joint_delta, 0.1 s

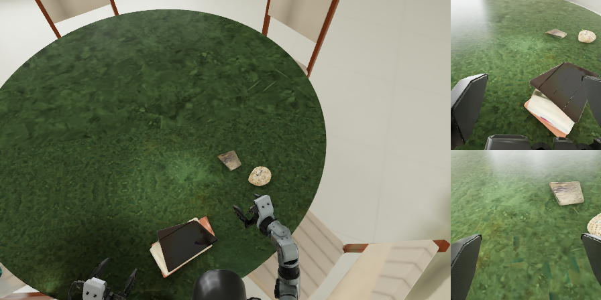R joints -43 -16 -11 -23 26 73 21, 373 -75 136, 76 55 -34, 51 -83 -22, 82. L joints 8 45 99 -45 -35 85 -83, 151 288 227, 91 -33 -25, -33 -94 2, 82. Camera 36 4 1096, 49 -1 -87, 0 -100 1

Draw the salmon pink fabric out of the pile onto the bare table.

R435496546577619522390500
